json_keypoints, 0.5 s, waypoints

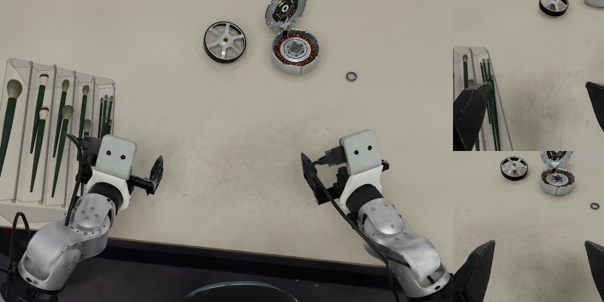R 344 -165 126, 91 25 -32, 26 -96 0, 82. L 356 142 140, 85 -25 -47, -36 -92 -15, 81. Camera 0 4 849, 44 -1 -90, -7 -100 -2
{"right": {"points": [234.1, -195.4, 164.5, 330.1, -116.2, 125.7, 357.1, -214.4, 125.5]}, "left": {"points": [254.1, 172.5, 196.0, 337.7, 95.4, 132.6, 373.8, 189.0, 147.5]}}

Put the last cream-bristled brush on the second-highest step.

{"right": {"points": [234.2, -195.3, 164.6, 330.2, -115.9, 125.9, 357.2, -214.4, 125.7]}, "left": {"points": [248.8, 142.4, 187.1, 327.2, 52.8, 133.6, 373.3, 143.1, 148.0]}}
